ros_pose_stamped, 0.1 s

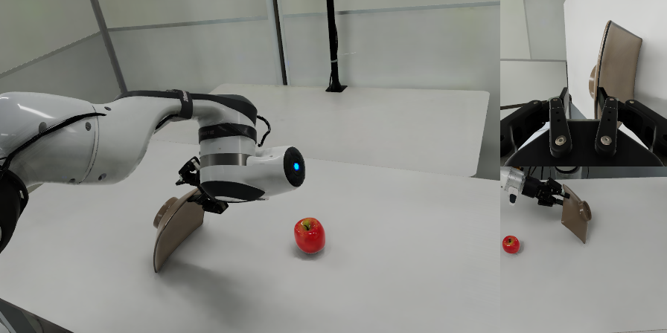R 547 73 206, 0 91 -41, 3 -40 -91, 46. Camera 49 -609 744, 62 58 -52, 59 -79 -18
pose: {position: {x: 0.5466, y: 0.0732, z: 0.2062}, orientation: {x: -0.838, y: -0.015, z: -0.008, w: 0.545}}
gripper: {position: 0.0461}

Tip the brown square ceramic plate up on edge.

pose: {position: {x: 0.5327, y: 0.0944, z: 0.1906}, orientation: {x: -0.873, y: -0.006, z: 0.001, w: 0.488}}
gripper: {position: 0.0207}
